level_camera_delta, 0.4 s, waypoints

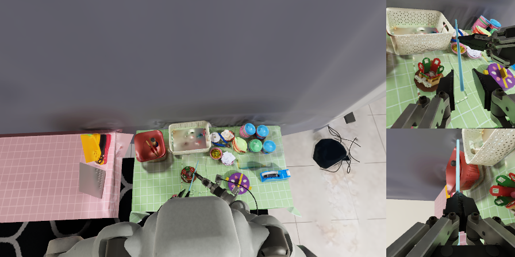R -2 1280 224, -74 28 62, 34 94 -2, 3. L -49 1264 129, 44 50 75, 89 -33 -31, 24. Camera 1486, -1 93 36, 100 1 0

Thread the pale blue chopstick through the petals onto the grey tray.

R500500501500500500497 L518520533499500501501
